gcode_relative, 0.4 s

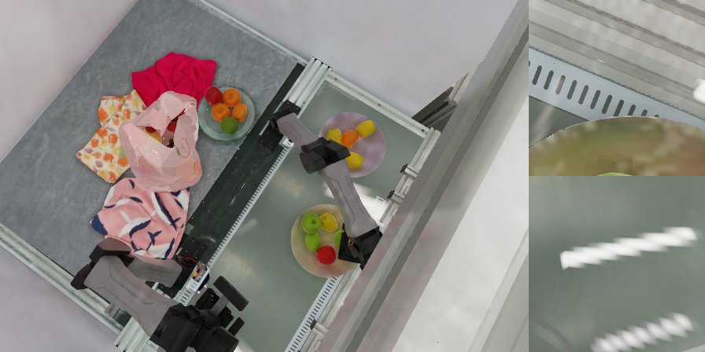R 193 -353 202, 25 -5 -97, 96 -10 26, 74. L 393 63 62, 19 14 -97, 39 -92 -6, 58. Camera 170 -58 1053, -10 16 -98, 84 55 0

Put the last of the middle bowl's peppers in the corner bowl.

T2 G91 G1 X-4.8 Y-1.9 Z12.8 A1.2 B0.7 C0.5 S73.9
